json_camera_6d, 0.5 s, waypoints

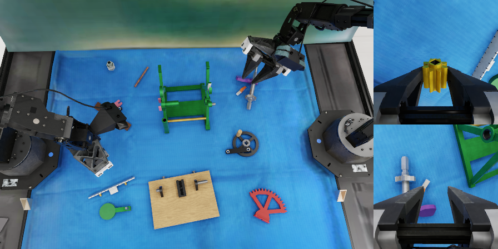R 189 -139 769, -48 65 59, -88 -35 -33, 31. L -251 85 723, 1 36 93, 65 70 -28, 27. Camera 771, 0 -36 -93
{"right": {"position": [0.189, -0.139, 0.769], "rotation": [0.006, 0.679, -0.735, -0.879, -0.346, -0.327], "gripper": 0.031}, "left": {"position": [-0.251, 0.085, 0.723], "rotation": [0.758, -0.610, 0.232, 0.652, 0.705, -0.279], "gripper": 0.027}}

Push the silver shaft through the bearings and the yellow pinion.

{"right": {"position": [0.225, -0.133, 0.816], "rotation": [-0.075, 0.729, -0.680, -0.944, -0.271, -0.186], "gripper": 0.031}, "left": {"position": [-0.251, 0.085, 0.723], "rotation": [0.758, -0.610, 0.232, 0.652, 0.705, -0.279], "gripper": 0.015}}
